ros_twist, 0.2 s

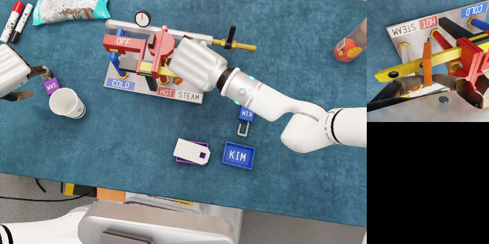R 399 -11 165, 37 21 -91, 18 94 29, 10, tips -4 79 123, -2 115 129, -9 86 77, -27 85 72, -46 91 69. L 289 315 190, 16 -13 -98, 78 -59 21, 37, tips -2 67 135, 0 126 143, 10 86 85, 28 87 81, 46 93 78. Camera 127 -52 755, 22 4 -97, 15 -99 -1

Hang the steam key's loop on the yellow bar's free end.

right_twist: {linear: {x: 0.000, y: 0.031, z: 0.000}, angular: {x: 0.00, y: 0.00, z: 0.00}}
right_gripper: {position: 0.000}
right_thumb: {thumb_x: 0.000, thumb_y: 0.000, thumb_z: 0.000}
right_index: {index_x: 0.000, index_y: 0.000, index_z: 0.000}
right_middle: {middle_x: 0.000, middle_y: 0.000, middle_z: 0.000}
right_ring: {ring_x: 0.000, ring_y: 0.000, ring_z: 0.000}
right_little: {little_x: 0.000, little_y: 0.000, little_z: 0.000}
left_twist: {linear: {x: 0.000, y: 0.000, z: 0.000}, angular: {x: 0.00, y: 0.00, z: 0.00}}
left_gripper: {position: 0.042}
left_thumb: {thumb_x: 0.000, thumb_y: 0.000, thumb_z: 0.000}
left_index: {index_x: 0.000, index_y: 0.000, index_z: 0.000}
left_middle: {middle_x: 0.000, middle_y: 0.000, middle_z: 0.000}
left_ring: {ring_x: 0.000, ring_y: 0.000, ring_z: 0.000}
left_little: {little_x: 0.000, little_y: 0.000, little_z: 0.000}
